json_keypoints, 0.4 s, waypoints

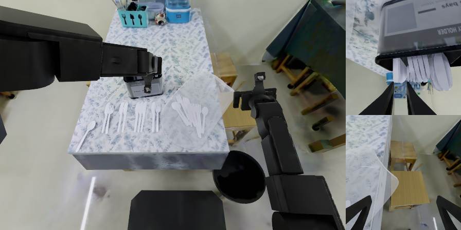R 615 -283 155, 85 -10 -52, -1 -98 17, 99. L 738 120 175, 66 -2 -75, 5 100 2, 19. Base. Camera 218 25 652, 50 0 -86, 1 -100 0
{"right": {"points": [513.5, -270.7, 216.9, 615.9, -223.9, 144.3, 614.7, -341.5, 164.9]}, "left": {"points": [658.2, 122.6, 264.4, 739.0, 139.6, 175.2, 737.0, 101.1, 174.3]}, "base": [0.0, 0.0, 0.000]}

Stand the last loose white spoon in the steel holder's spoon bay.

{"right": {"points": [513.5, -270.8, 216.8, 615.9, -224.0, 144.1, 614.7, -341.6, 164.7]}, "left": {"points": [596.7, 191.5, 291.3, 676.2, 207.9, 200.8, 681.4, 169.0, 207.0]}, "base": [0.0, 0.0, -0.001]}
